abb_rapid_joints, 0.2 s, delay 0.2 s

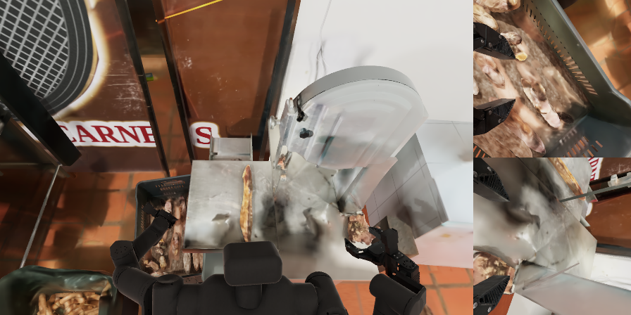R joints 33 -24 -78 -153 -17 72 79, 270 -434 674, 74 31 -60, 40 -92 2, 108. L joints 143 131 111 -69 133 -5 51, 451 433 226, 21 26 -94, 86 -50 6, 67. Camera -96 40 1735, 55 -1 -83, 1 -100 1
T_ROB_R: MoveAbsJ [32.7,-23.8,-77.7,-153.4,-17.1,71.8,79.3], vmax, fine, tool0;
T_ROB_R: g_MoveTo 108.0;
T_ROB_L: MoveAbsJ [142.7,131.5,110.9,-68.8,133.0,-4.6,50.9], vmax, fine, tool0;
T_ROB_L: g_MoveTo 66.7;

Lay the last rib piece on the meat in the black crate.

T_ROB_L: MoveAbsJ [128.0,118.8,115.7,-89.3,145.6,8.1,63.7], vmax, fine, tool0;
T_ROB_L: g_MoveTo 67.8;
